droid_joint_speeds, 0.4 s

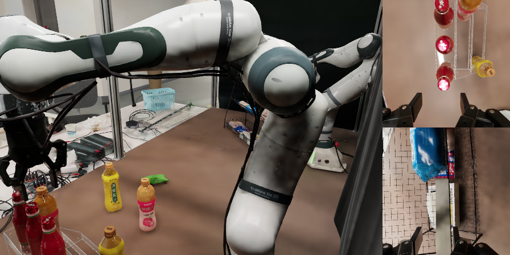R joints -8 -44 -46 -167 10 138 -8, 311 -689 214, 47 38 -80, -56 -57 -60, 46. L joints 14 -16 17 -114 5 99 38, 397 793 413, -2 0 -100, -15 -99 0, 60. Camera -169 1082 762, 49 -80 -35, -85 -53 0

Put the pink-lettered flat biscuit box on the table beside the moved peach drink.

[0.05, 0.01, -0.03, -0.02, -0.01, 0.07, 0.01, 0.54, 0.00, 0.00, 0.00, 0.00, 0.00, 0.00, 0.00, 0.32]
